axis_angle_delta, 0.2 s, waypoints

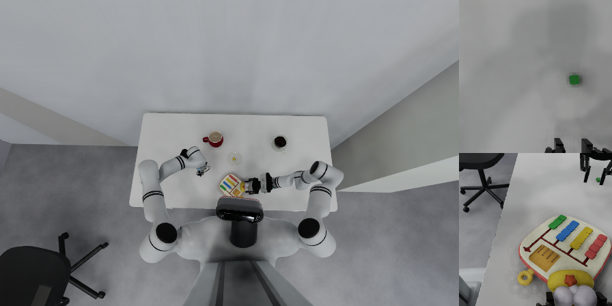R 235 -86 26, 3 70 -71, 100 -4 0, 52. L 331 170 52, 0 -1 -100, 91 -41 1, 27. Camera 46 22 1264, 30 -1 -95, -3 -100 0

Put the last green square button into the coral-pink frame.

right position: 0.0 0.0 0.0; rotation: -0.74 -0.46 0.50 0.1; gripper: 4.6
left position: 1.6 1.7 0.0; rotation: 0.01 0.02 1.00 3.1; gripper: 2.7
